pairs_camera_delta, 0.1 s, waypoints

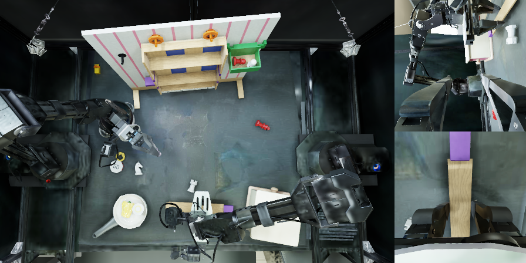R 20 268 804, 1 10 100, -4 99 -10, 33. L -126 69 720, 73 68 -5, -2 9 100, 36. Camera 855, 1 -11 -99

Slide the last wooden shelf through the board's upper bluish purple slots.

R: position x=-4 y=-3 z=-32 rotation rx=-0.7 ry=-2.0 rz=-3.2 grip=-33 | L: position x=+26 y=+3 z=+0 rotation rx=+0.1 ry=+1.2 rz=+6.4 grip=-1
